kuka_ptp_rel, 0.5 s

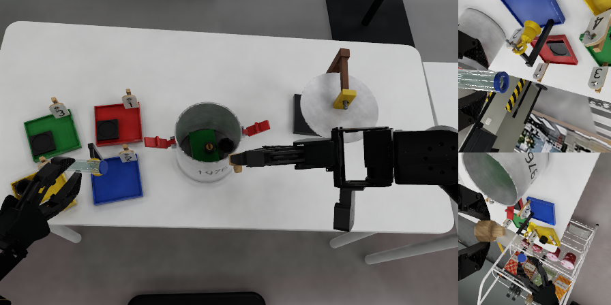R joints -53 -63 61 -105 61 -49 0, 423 -63 279, 15 85 -50, -42 51 75, 29. L joints 38 30 18 -123 147 16 28, 420 268 208, 83 -43 -36, 46 16 87, 28. Camera 168 21 962, 36 -9 -93, -2 -100 8

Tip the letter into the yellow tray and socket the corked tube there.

R: PTP_REL {A1 -1.69, A2 3.26, A3 0.42, A4 2.18, A5 1.20, A6 -2.31, A7 0.09}
R: GRIP(0.2)
L: PTP_REL {A1 -0.87, A2 4.44, A3 -3.79, A4 -4.98, A5 -13.63, A6 3.21, A7 -0.88}
L: GRIP(0.0)
